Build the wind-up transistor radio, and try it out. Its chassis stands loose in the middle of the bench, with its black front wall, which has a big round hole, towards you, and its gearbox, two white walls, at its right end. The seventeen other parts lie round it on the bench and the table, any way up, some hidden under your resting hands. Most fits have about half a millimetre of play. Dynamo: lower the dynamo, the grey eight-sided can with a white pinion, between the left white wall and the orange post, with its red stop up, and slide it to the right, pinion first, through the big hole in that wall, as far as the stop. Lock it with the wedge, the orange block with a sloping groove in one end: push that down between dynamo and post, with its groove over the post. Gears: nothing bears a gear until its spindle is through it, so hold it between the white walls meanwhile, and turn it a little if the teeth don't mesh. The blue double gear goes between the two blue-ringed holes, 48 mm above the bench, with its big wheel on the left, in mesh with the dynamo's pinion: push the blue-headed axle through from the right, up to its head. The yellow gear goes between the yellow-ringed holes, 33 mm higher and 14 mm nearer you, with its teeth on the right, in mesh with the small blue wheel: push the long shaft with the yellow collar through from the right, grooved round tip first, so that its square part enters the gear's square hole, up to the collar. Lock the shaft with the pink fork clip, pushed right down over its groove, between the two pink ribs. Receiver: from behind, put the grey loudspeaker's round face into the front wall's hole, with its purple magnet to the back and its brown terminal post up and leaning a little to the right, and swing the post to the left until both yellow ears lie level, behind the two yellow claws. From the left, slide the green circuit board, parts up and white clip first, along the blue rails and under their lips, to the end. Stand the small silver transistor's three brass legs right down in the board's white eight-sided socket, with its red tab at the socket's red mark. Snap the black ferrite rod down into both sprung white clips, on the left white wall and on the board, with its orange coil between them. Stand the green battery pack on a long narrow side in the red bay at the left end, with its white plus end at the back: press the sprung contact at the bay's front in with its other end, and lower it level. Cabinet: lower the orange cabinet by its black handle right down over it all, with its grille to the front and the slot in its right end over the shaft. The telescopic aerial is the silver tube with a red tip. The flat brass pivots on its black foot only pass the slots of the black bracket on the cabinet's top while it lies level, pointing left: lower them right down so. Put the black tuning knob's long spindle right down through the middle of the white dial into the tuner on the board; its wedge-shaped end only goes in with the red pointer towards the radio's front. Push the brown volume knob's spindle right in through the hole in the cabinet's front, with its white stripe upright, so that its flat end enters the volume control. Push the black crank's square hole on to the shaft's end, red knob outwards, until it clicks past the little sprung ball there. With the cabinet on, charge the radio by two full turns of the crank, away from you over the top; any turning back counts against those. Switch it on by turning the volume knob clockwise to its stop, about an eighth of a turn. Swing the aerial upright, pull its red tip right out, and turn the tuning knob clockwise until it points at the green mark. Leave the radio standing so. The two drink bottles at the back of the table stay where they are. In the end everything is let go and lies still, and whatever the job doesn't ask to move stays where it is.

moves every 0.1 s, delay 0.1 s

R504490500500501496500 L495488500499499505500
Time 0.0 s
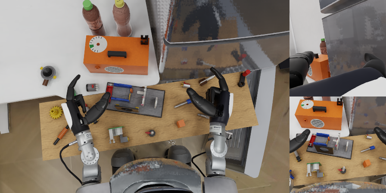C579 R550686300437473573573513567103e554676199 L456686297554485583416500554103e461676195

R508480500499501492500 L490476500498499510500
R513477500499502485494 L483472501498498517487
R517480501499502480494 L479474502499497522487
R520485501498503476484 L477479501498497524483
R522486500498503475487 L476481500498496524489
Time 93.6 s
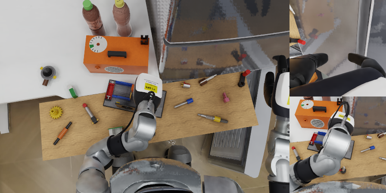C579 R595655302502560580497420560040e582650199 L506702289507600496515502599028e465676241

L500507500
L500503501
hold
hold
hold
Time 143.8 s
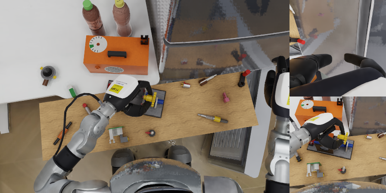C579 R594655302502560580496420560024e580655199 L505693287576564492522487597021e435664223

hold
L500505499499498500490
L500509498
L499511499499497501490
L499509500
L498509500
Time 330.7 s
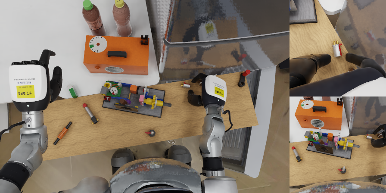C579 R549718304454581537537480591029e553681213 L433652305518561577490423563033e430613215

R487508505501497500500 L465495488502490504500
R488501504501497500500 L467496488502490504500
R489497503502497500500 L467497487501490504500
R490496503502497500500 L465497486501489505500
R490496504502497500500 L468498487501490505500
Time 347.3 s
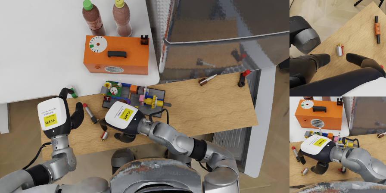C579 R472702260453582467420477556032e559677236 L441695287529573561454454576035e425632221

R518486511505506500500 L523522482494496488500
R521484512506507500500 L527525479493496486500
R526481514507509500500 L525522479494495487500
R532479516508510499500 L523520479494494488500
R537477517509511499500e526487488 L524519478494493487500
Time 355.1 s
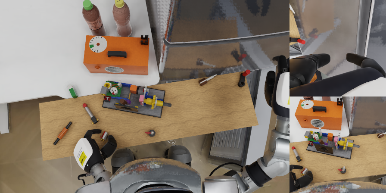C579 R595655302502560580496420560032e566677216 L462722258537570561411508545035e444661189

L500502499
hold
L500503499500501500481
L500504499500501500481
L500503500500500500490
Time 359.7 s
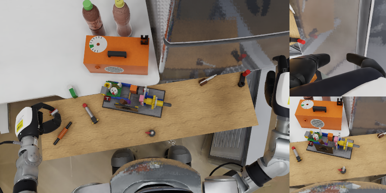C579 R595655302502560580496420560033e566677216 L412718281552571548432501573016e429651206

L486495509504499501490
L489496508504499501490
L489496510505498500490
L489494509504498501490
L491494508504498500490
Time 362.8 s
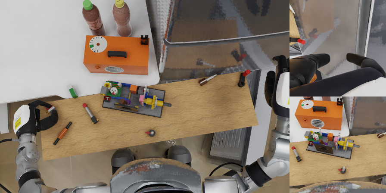C579 R595655302502560580496420560033e566677216 L408723284550569551431497572016e431659213

L502504498
L503504498
L503504498
L503504498
L503504498
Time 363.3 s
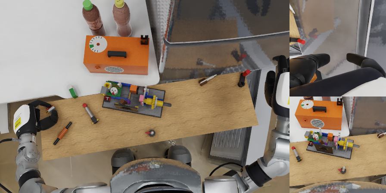C579 R595655302502560580496420560033e566677216 L408723284550570551431497572016e432660214

L502503498
L500500500500500500490
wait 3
L500500500500500500529
L500499500500500500529
L500499500500500500518
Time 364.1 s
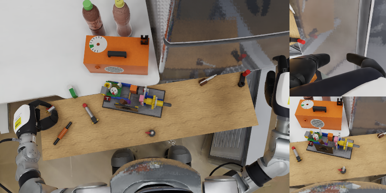C579 R595655302502560580496420560033e566677216 L408723285550570551431496572030e432660214

L500499500500500500506
hold
hold
hold
hold
hold
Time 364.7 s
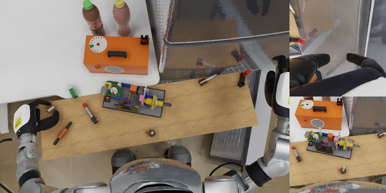C579 R595655302502560580496420560033e566677216 L408723284550570551431497573032e431659214

hold
L499498500
L499497500
L499496501
L498495502
L498494502
L497493503
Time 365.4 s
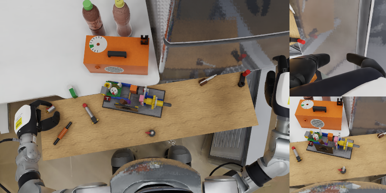C579 R595655302502560580496420560033e566677216 L409723284551570549432498573032e431659212

L497490504
L497489505
L497487505
L497485506503499501500
L497482506503498501500
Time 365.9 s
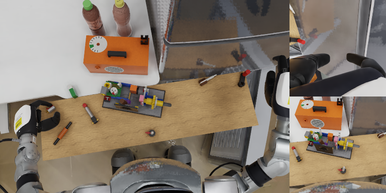C579 R595655302502560580496420560033e566677216 L410721283552571548432499573033e430656210

L497480507503498501500
L497477508503498502500
L497475509504498502500
L495474510505494506500
L493475512507491509500
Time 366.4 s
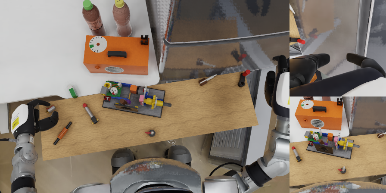C579 R595655302502560580496420560033e566676216 L410715283549572550430498571033e428651207

L489478513508488513500
L486482514509486516500
L483484513509484519500
L482486511508484520500
L484489508507485520500
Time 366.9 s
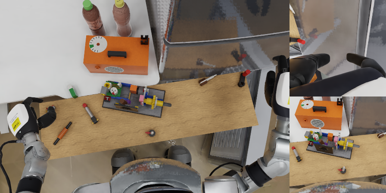C579 R595655302502560580496420560033e566676216 L405710286523573564419478554033e429650205

L484489507507485521500
L484489508507485522500
L484489508506486522500
L486495506505488520500
L487499504504491518500
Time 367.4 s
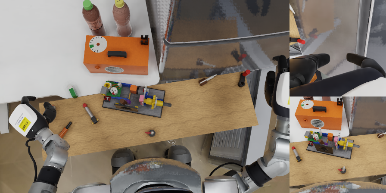C579 R595655302502560580496420560033e566676216 L401709289490570571416456532033e433660209

L489501503503494515500
L492499503502498511500
L496499504502500508500
L499498505502502506500
L501498506502502505500
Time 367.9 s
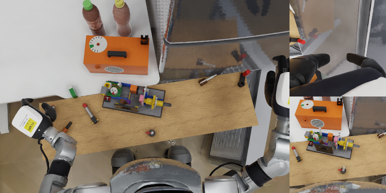C579 R595655302502560580496420560033e566676216 L398714288479569570418449526033e436666212

L501497507502503505500
L502495507503503505500
L502495506502503504500
L503495505501502504500
L503495505501502504500
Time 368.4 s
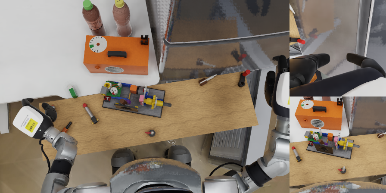C579 R595655302502560580496420560033e566676216 L397714289478567571419447525033e437667213

L503495505501502504500
L503494505501503504500
L502495504501502503500
L501495504
L500496503
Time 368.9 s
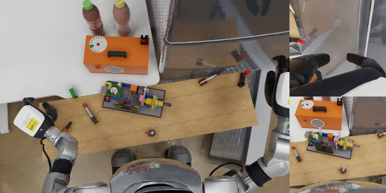C579 R595655302502560580496420560033e566676216 L398714290478567571421445527033e438667213

L499497502
L499498501
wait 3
L501502501
L502504502
L502506501
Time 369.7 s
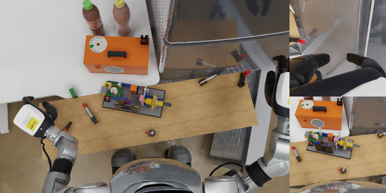C579 R595655302502560580496420560034e566676216 L398714290477566572421444526033e438668214

L501506500
L501506499
L501505500
L502505500
L501505500
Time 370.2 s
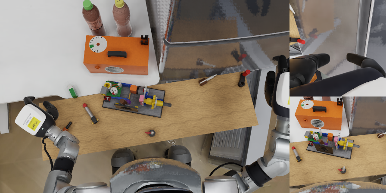C579 R595655302502560580496420560034e566676216 L398715291477566572422444526033e439669215

L501506500
L502507499
L502507498
L502507498
L500500500500500500500
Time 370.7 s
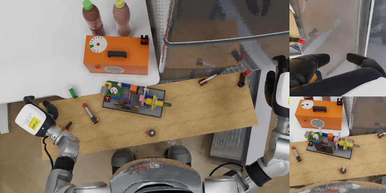C579 R595655302502560580496420560034e566676216 L397715291476564573422442525033e439669216

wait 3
L501503498
L501506497498500498500
L501506497
L501505498
L503505495
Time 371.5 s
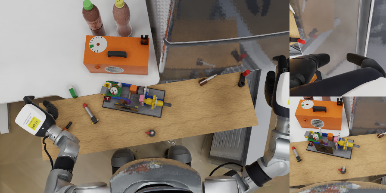C579 R595655302502560580496420560034e566676216 L397715291476564573422442526033e439669215

L505505493
L505505493
L505505493
L505504492
L505504493
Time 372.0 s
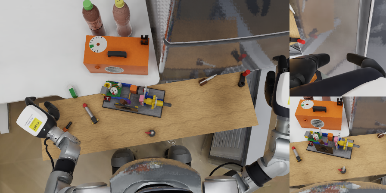C579 R595655302502560580496420560034e566676216 L399715290477565572423443526033e439669214

L505504493
L505504492
L504504493
L503505495
L501505497
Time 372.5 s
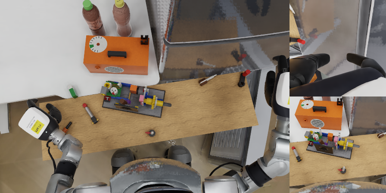C579 R595655302502560580496420560034e566676216 L401715288477565572423443527033e439669212

L501505497
L501505497
L501505497
L501505497
L501504497
L501504497
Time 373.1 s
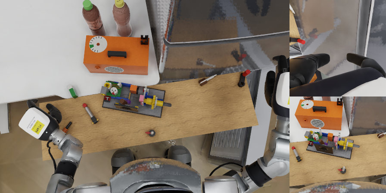C579 R595655302502560580496420560034e566676216 L401715288476565572422443526033e439669212

L501504498
L500504498
L500503498
L500503499
L500503499
L500503499
L503504496
L506504493498500499500
L506504494
L507504494
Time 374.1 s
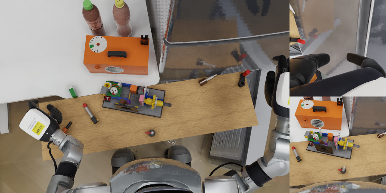C579 R595655302502560580496420560034e566676216 L402715287477565572422443526033e440669211

L507504494
L507503494
L508503494
L509503494
L508503494
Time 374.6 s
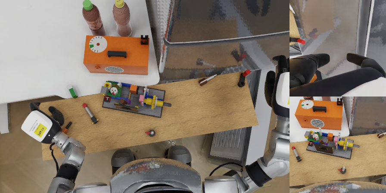C579 R595655302502560580496420560034e566676216 L404715285477565572422444526033e440669209

L506503497
L504503498
L504503499
L503503499
L504503499
L504503499
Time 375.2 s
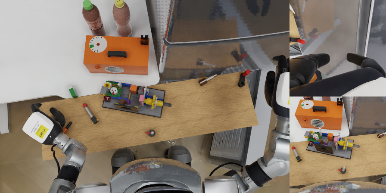C579 R595655302502560580496420560034e566676216 L405715284477565572422444526033e440669209

L503503499
L503503499
L502500499
L502498499
L501495500
L499493501
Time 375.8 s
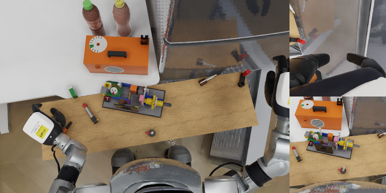C579 R595655302502560580496420560034e566676216 L406715283478567571421445527033e440668208

L498485501
L497476502
L497468504503499503500
L496461507505499504500
L496469508505500504500
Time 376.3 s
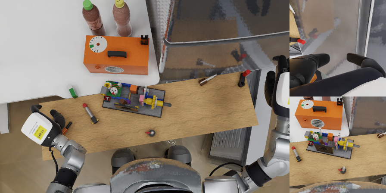C579 R595655302502560580496420560034e566676216 L406711282479570568419448528033e438666206

L495476507505500504500
L496483507505500503500
L496484507504500503500
L496485507504500503500
L496485507504500504500
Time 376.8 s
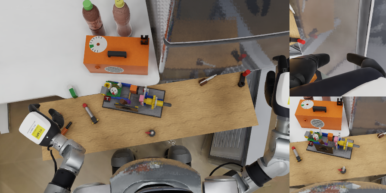C579 R595655302502560580496420560034e566676216 L406709282479570569420448528034e437665206

L496487506504500503500
L498490504503501502500
L499494503
L500496502
L500498501
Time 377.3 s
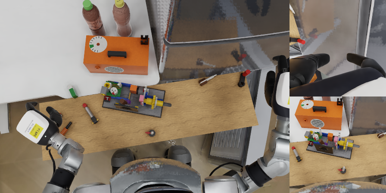C579 R595655302502560580496420560034e566676216 L405706284478567571421445527034e436664205

hold
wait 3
L501493499498503497500
L502486497495506493500
L504491497493510488500
L507502498491512483500
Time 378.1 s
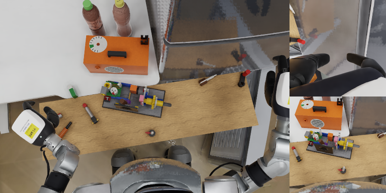C579 R595655302502560580496420560034e566676216 L405702282485571568421450535034e433657204

L507509500491513482500
L507508502491513483500
L506508502490513485496
L503508500488512486500
L503509499487512487500
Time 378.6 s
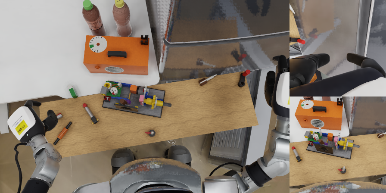C579 R595655302502560580496420560034e566676216 L409707281516582554423476559034e427644203

L501509499487512487500
L501509498486511488500
L500509498485511489500
L500509497484509491500
L499511494483508493500
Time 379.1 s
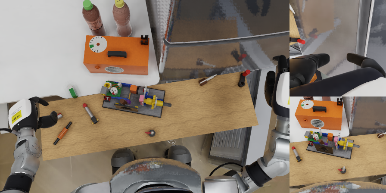C579 R595655302502560580496420560034e566676216 L412710282539587531436502577034e425638208

L497511492484507495500
L496510492485506495500
L496509492486505496500
L497510492486504496500
L498510492486503497500
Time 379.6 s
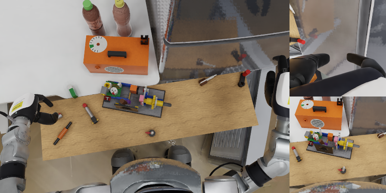C579 R595655302502560580496420560034e566676216 L414714281547588506448522583034e425641215

L498509493487502497500
L498508493488502497500
L499508494489501497500
L499507493491500498500
L500507493493500498500
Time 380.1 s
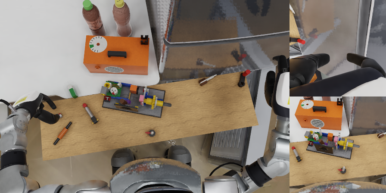C579 R595655302502560580496420560034e566676216 L414717279549587488454537581034e426644221

L501506495495499498500
L501503498497499498500
hold
L499498501501498498500
L501498503501497498500
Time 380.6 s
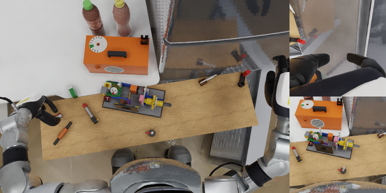C579 R595655302502560580496420560034e566676216 L414720277548586482456541580034e426646223

L501497504502497498500
L499497503501497498500
L501497503
L500498502
hold
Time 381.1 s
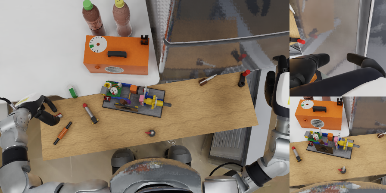C579 R595655302502560580496420560034e566676216 L414719277550585484454541579034e426646223

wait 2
L502501500
L504503499
L504506497
L504507497
L502506498
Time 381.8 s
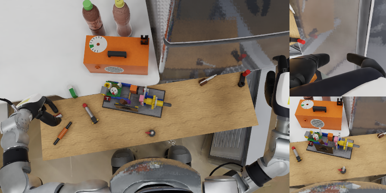C579 R595655302502560580496420560034e566676216 L415720276550585484454542579034e426646223

L501504499
L501503499
L501502498
L500502499
L500502499
